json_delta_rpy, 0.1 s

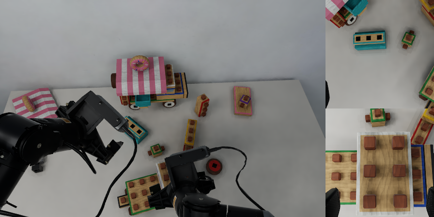R 178 -23 203, 49 10 -86, 22 -98 1, 76. L 277 141 306, 47 -29 -83, -70 -69 -15, 99. Camera 14 15 800, 54 -3 -84, -5 -100 0

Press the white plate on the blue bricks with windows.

{"right": {"position": {"x": -0.3, "y": 0.0, "z": 0.4}, "grip": 0.78}, "left": {"grip": 1.00}}
